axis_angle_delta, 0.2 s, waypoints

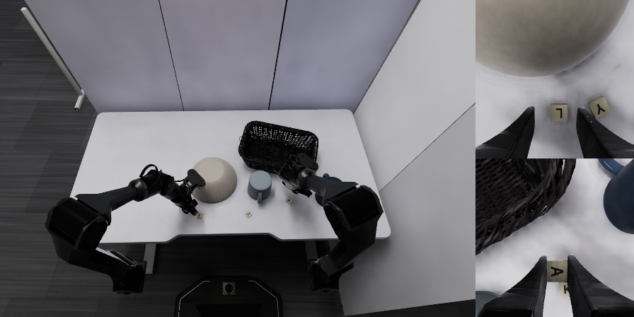R 294 -248 61, 27 -29 -92, -72 -70 1, 18. L 234 140 37, 14 -15 -98, -74 -67 0, 39. Camera -142 -29 946, 53 -1 -85, -1 -100 0

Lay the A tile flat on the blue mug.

right position: -2.9 -3.2 5.9; rotation: 0.14 0.29 0.95 7.1; gripper: 0.0
left position: 0.0 0.0 0.0; gripper: 3.9
